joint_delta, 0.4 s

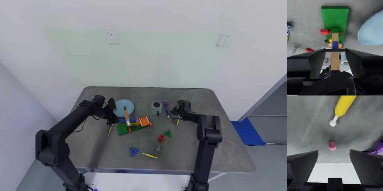R joints -4 124 77 5 2 -3, 554 -331 36, 72 -2 -69, 4 100 1, 58. L joints -9 98 81 -51 30 55, 373 157 159, 21 -53 -82, 93 36 0, 40. Camera -75 -39 849, 70 1 -71, 2 -100 0

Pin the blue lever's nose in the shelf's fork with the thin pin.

R500525522502498499501 L500500501499500498460
